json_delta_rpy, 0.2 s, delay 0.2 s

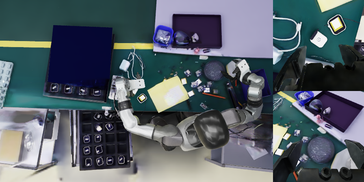R 236 -277 162, 74 31 -60, 37 -93 -3, 81. L 296 220 81, -8 -27 -96, -98 21 2, 61. Camera 70 269 1400, 16 -5 -99, -32 -95 0

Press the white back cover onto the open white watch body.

{"left": {"position": {"x": 2.9, "y": -2.9, "z": -11.5}, "rotation": {"roll": 3.7, "pitch": -1.9, "yaw": -9.5}, "grip": 0.73}}
